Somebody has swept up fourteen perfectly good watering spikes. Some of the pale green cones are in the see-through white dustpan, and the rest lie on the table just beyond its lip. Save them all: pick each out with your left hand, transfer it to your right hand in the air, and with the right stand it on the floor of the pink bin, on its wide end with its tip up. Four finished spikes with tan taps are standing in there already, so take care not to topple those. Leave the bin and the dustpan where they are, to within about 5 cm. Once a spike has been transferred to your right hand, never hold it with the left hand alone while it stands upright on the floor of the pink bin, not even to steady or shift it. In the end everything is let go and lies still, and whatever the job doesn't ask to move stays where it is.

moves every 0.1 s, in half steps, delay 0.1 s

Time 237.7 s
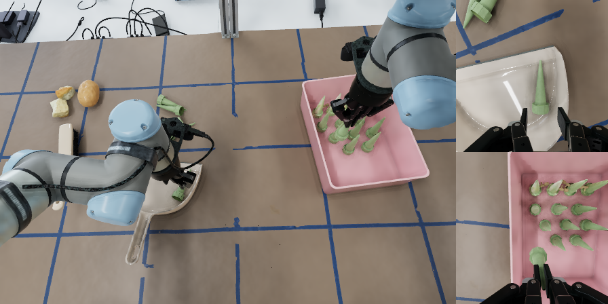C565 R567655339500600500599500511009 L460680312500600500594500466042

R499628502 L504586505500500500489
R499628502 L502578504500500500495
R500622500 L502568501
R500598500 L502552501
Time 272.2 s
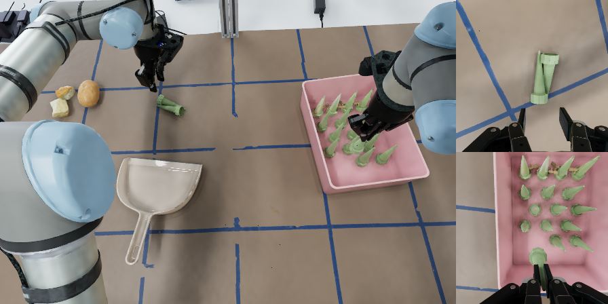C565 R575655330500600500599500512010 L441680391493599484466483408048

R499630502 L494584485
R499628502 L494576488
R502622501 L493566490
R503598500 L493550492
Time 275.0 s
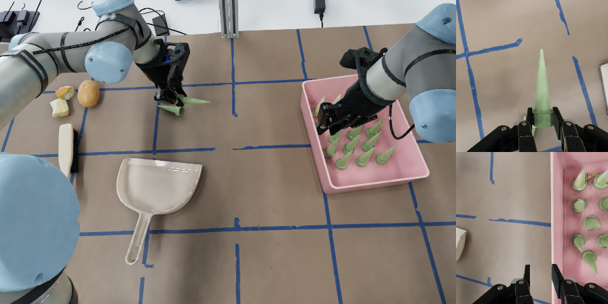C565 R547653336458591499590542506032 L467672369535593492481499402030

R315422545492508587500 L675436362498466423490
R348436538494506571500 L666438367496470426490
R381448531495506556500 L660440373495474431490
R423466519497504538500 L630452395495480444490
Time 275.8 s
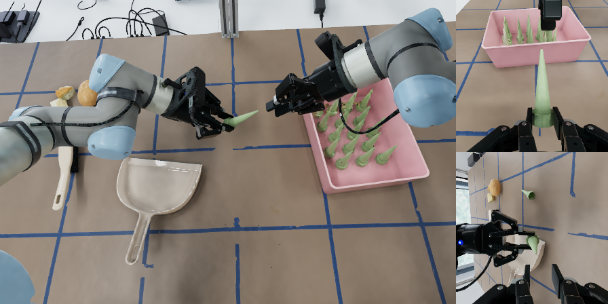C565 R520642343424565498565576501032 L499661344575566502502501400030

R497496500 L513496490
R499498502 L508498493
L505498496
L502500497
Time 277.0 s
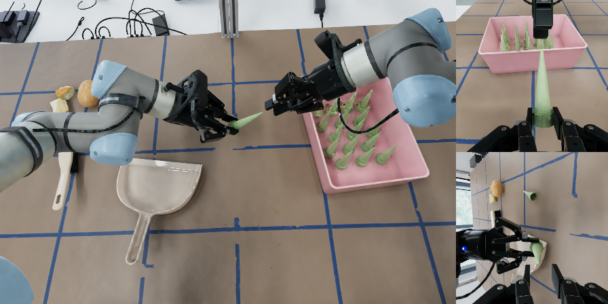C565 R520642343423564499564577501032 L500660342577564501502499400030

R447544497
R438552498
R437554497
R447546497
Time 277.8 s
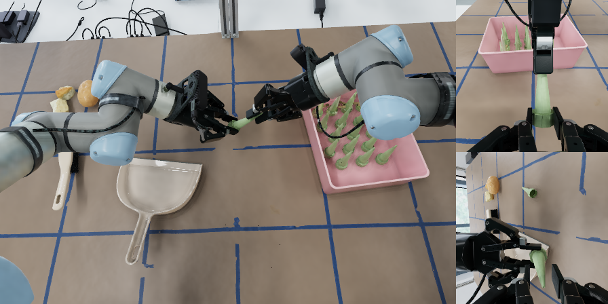C565 R509651343424565498565576501032 L500660342577564501502500400030

R496502499
R500500500500500500480
R500500500500500500490
R500500500500500500490 L500500500500500500518
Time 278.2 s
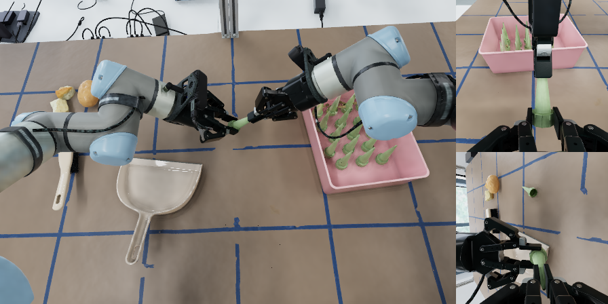C565 R509651343424565497565576501010 L500660343577564501502500400030

R500500500500500500490 L500500500500500500518
R510494500 L490494500500500500518
R518488499 L479488501500500500518
R550482493502500491490 L452488511491492508516
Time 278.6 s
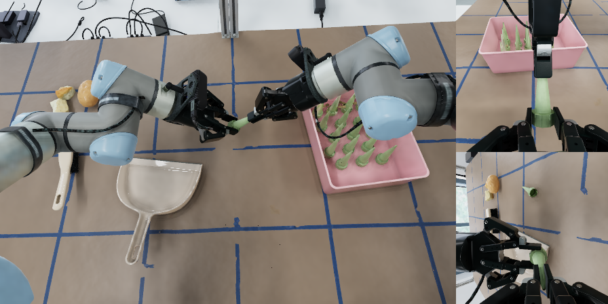C565 R509651343424565497565576501010 L500660343577564501502500400039

R581476489502500484490 L429490521484484515500
R623480478503498472490 L410504542464464531500
R655486467505498461490 L398516558447444540500
R681494457505496451490 L402528566431420545500
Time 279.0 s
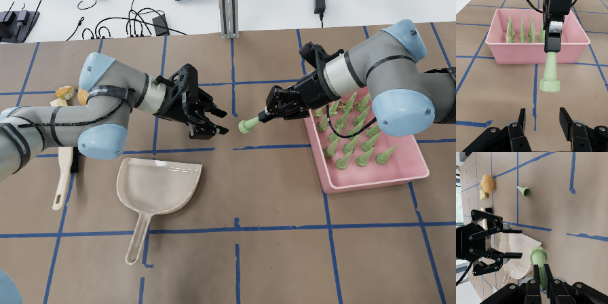C565 R517649342428569497569572502010 L493659345572569502509493401048

R699502450505496444490 L408536571419402547500
R708508444505496441490 L417540570415386546500
R714510444504494438490 L424542568416376544500
R715510442504494438490 L430542562420368542500
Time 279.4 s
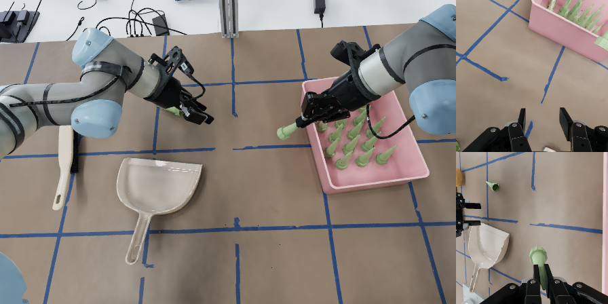C565 R540649336445584498583555505010 L481663354557582502548469418048

R718510442504494438490 L433540562426362542500
R718510442504494438490 L434540560433356542500
R718510442503494437490 L436540562439354541500
R705510445503494440490 L436540562446350542500
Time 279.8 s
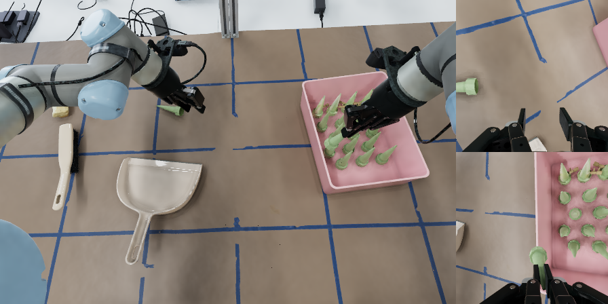C565 R569651329472596499596528509010 L472668362538593501590463478048

R693508448504494442490 L436540562451348541500
R655506457502496454490 L436540562459346541500
R624504466502498464490 L434540560466344542500
R581502476501498476490 L438538558474350541500
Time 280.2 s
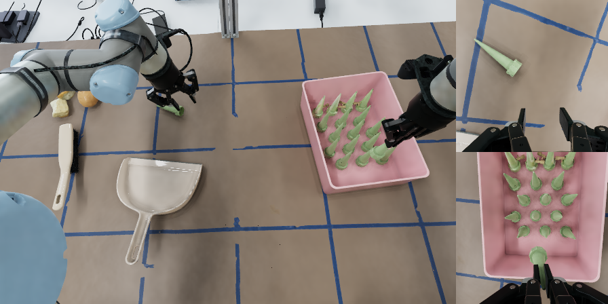C565 R589652324492600499599508511010 L465672369522597501591479536048

R549500485501500486490 L440536555481356538500
R526500492500500493490 L453530545489384532500
R514500495 L462524537493408525500
R507500498 L476518522497440518500
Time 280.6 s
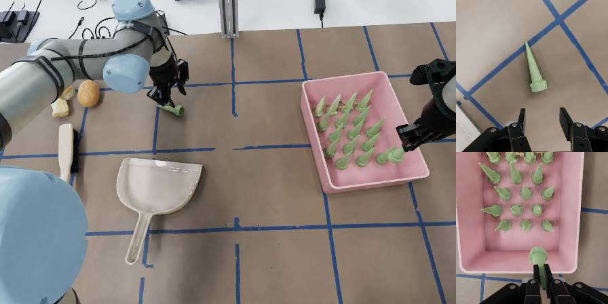C565 R597652322499600500599501512010 L457676376505600500552498585048

R504500498 L485512514499464512500
L494508505500480507500
L498506503499490504500
L500504500
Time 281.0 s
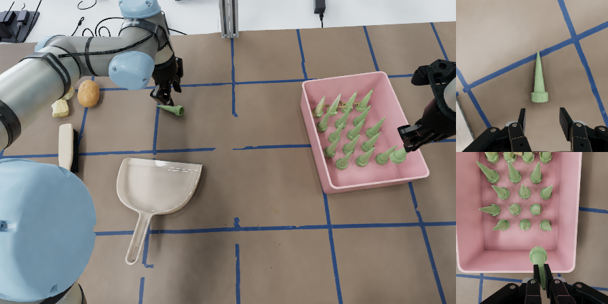C565 R597652321500600500599500511010 L455677378500600500539500592048

L502504501
hold
hold
hold
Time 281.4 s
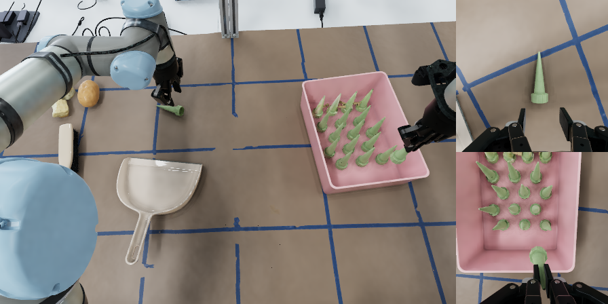C565 R597652321500600500599500511010 L455678378499600500538501593048

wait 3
R499512502 L501510498
R499524502 L501522498
R499554502 L501550498
R500582500497500500490 L500574497
R500610500 L500588497
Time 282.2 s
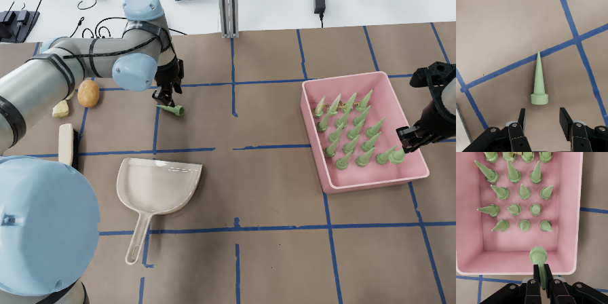C565 R597655322500600500599500511010 L455680378499600500538501592048

R500628500 L500594497500498497500
R500628500 L500584497
R500622500 L500574497
R501598498 L498556499
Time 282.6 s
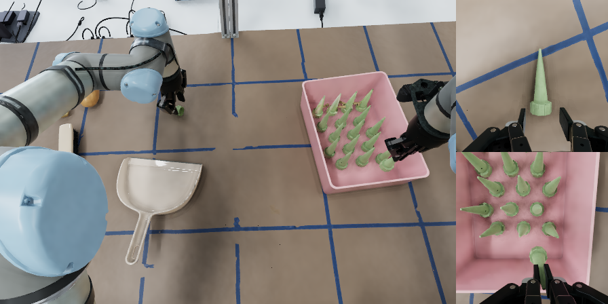C565 R597669322499600499599501511010 L456690378500600500538500592048

R500576497 L498540499
R500552497 L498526499
R500536497 L498516499
R501524498498500499522 L498510499500500500460
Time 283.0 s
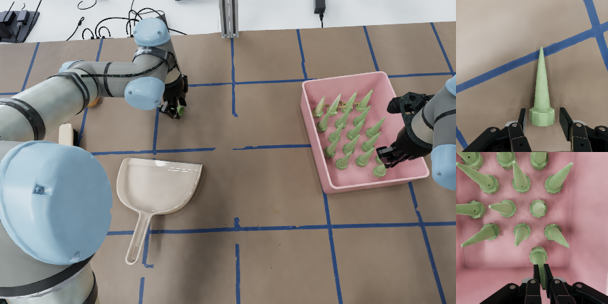C565 R597679322499600499599501511010 L456696378500600500538500593048

R500514500498500499522 L498504499500500500460
R500510500498500499522 L498502499500500500460
R500506500500500500522
R500504500500500500515 L498500499500500500464
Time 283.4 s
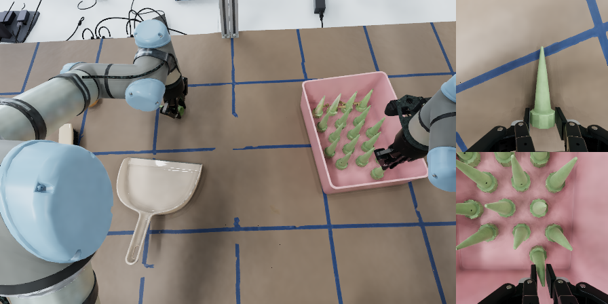C565 R597681322500600498599500511032 L456697378500600500538500593031

L498500499500500500469
L498498499500500500469
L498498499500500500469
R501492498 L498490499
R501484498 L498482499
R500456500 L500454497
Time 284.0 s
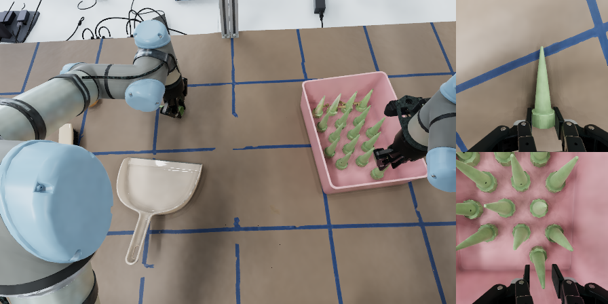C565 R597681322500600498599501511032 L455697378501600500538500593031

R500428500 L501426498500504500490
R485398506502500504500 L513402492502522494490
R469378511501502508500 L522386487501540488490
R429378521500502523500 L543396473507572478490
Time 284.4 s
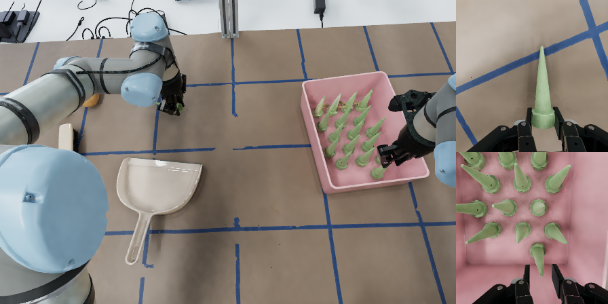C565 R596673322499600498599501511032 L456689377502600499542500591031

R394386530500504533500 L559410459510598470490
R357402540499506544500 L571428449516620462490
R329418546499506554500 L580442438521634459490
R310428552500508560500 L584448436530640457490
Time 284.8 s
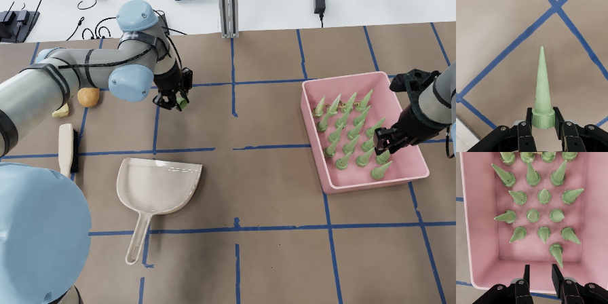C565 R585661325487599498599513510032 L462680373513599500570491571031

R300436554497508563500 L588452434538644456490
R295438555496508565500 L588454434547644455490
R294440557495506566500 L591454433552642454490
R292440556495506566500 L591456433561640456490
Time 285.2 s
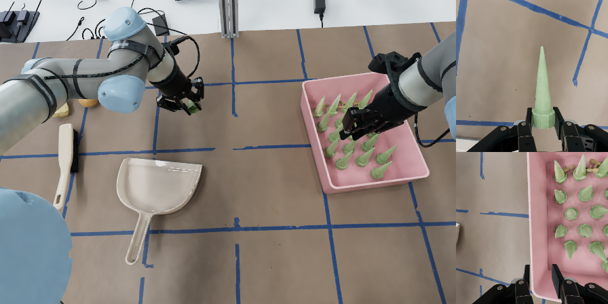C565 R559653332459591499591541506032 L474674364534594500594467509031

R292440556495506566500 L589454432567636455490
R304444552496506562500 L589454432574634456490
R317446549495506559500 L589454432581630456490
R353456542497504548500 L589454432588626457490
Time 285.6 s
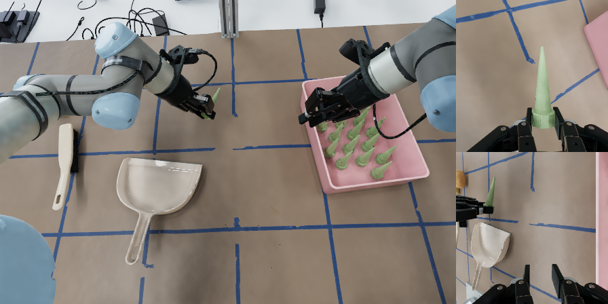C565 R537647338438579498578562503032 L483670356549587501578456455031

R385464533497504538500 L589456432594622456490
R423476522499502524500 L584458436594612459490
R455484513499502514500 L579460439593602460490
R474490508500500507500 L565466451578580466490
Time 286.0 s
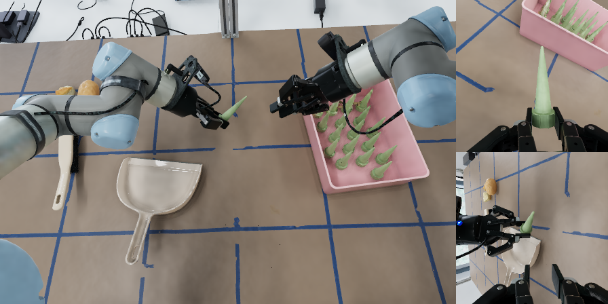C565 R521643343425566498566575501032 L495665348567574501530475408031

R488494503 L553470460563562473490
R493496502 L536478472543540483490
R496496502 L523484483527524488490
L513490490515512494490
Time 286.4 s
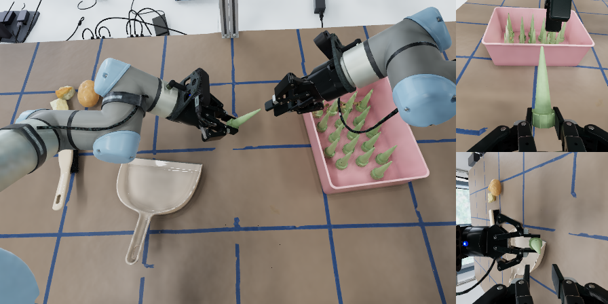C565 R520642343424565498565576501032 L500662343575566501505497400031

L506492495508506496490
L504494498
L503494500
L503496500
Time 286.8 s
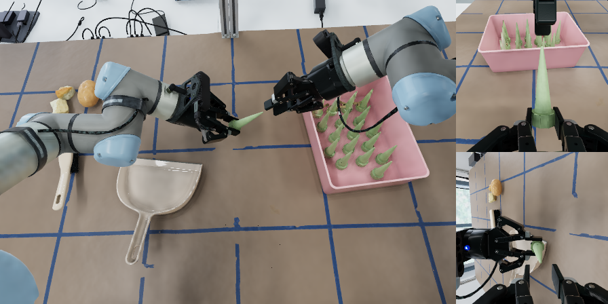C565 R520642343424565498565576501032 L501661343576565502502500400031

L500496500
hold
hold
hold
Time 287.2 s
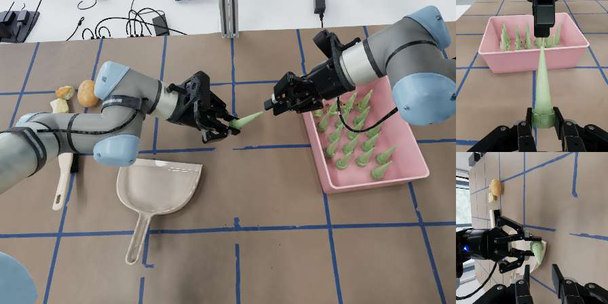C565 R520642343424565498565576501032 L501661343576565502502501400031

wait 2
R493508500
R484514501
R467530500
R450542500
R441550498
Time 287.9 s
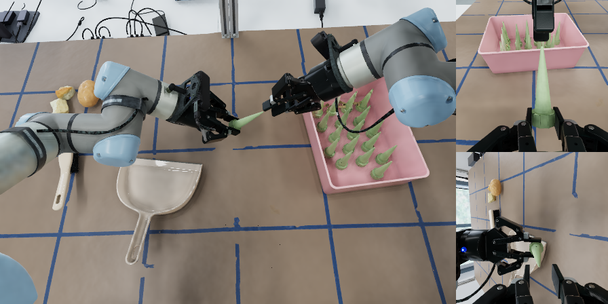C565 R517644343424565498565576501032 L501661343576565502502500400031

R438552498
R448542498
R460532500
R474520498498500499468
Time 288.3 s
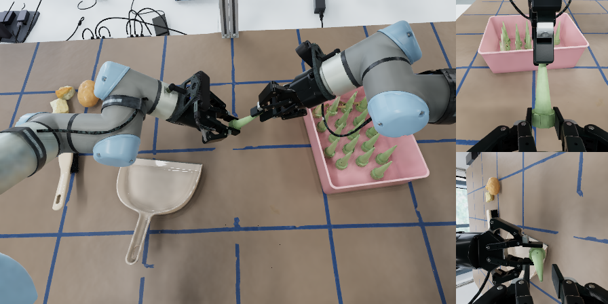C565 R511650343424565498565576501032 L501661343576565502502500400031

R486512499498500499468
R493506500498500499468
R497504500
R497500500500500500480
